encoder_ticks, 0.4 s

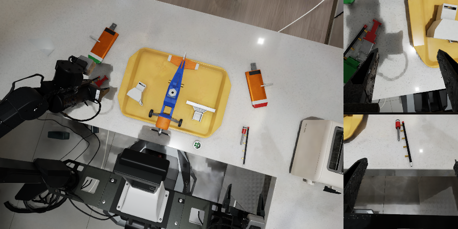R joints 0 0 -1 -3 0 1, 147 -332 115, 93 0 -36, 0 -100 -1, 101. L joints -26 77 -79 41 16 -11, 349 248 161, 47 -10 -88, -11 -99 5, 65. Camera 275 -35 810, 8 3 -100, 29 -96 -1
2048,2047,2036,2018,2049,2062,101,1756,2928,1145,2515,2227,1920,65

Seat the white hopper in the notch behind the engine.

2048,2047,2036,2018,2049,2062,101,1711,3073,999,2587,2253,1901,59
